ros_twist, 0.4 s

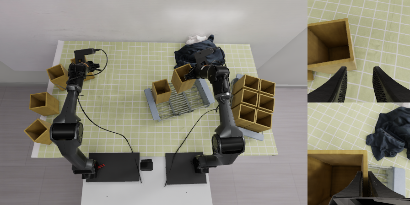R 431 -239 264, 54 18 -82, 36 -93 4, 6. L 516 309 193, 61 14 -78, 17 -98 -4, 29. Camera 3 0 982, 35 -5 -94, -4 -100 4

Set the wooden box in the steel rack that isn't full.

right_twist: {linear: {x: -0.007, y: 0.001, z: -0.066}, angular: {x: 0.02, y: 0.09, z: -0.14}}
right_gripper: {position: 0.000}
left_twist: {linear: {x: 0.055, y: 0.024, z: -0.028}, angular: {x: -0.05, y: 0.01, z: 0.19}}
left_gripper: {position: 0.030}
